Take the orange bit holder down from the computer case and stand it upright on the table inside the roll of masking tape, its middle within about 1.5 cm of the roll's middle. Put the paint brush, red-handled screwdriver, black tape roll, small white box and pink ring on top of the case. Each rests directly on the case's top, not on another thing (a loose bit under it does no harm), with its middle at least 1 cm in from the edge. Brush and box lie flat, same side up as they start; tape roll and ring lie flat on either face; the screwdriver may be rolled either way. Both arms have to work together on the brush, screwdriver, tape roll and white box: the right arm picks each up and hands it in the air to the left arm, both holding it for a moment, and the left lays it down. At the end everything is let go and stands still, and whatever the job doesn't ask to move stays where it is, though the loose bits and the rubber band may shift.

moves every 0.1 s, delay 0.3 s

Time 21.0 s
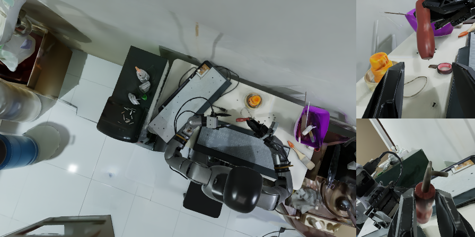C583 R579775284425488565552551569015e619775207 L563783283600500506506520402039e493780241

L513500500
L510500500
L510500500
L510500500
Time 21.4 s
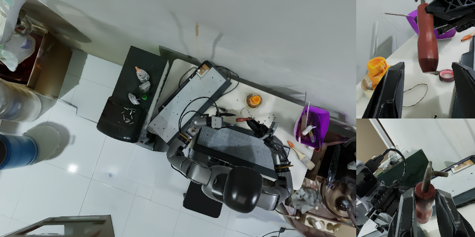C583 R579775284425488565552551569015e619775207 L569782283600500508508518402039e496781242

L510501500
L510501500
L507501500
L504501500
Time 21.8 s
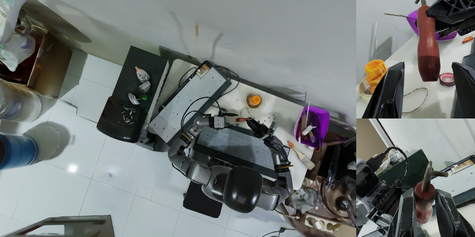C583 R579775284425488565552551569015e619775207 L571782283600500508508518402039e497782243

L503501500501500501461
L503501500501500501461
L502501500501500501477
L502500500501500500482
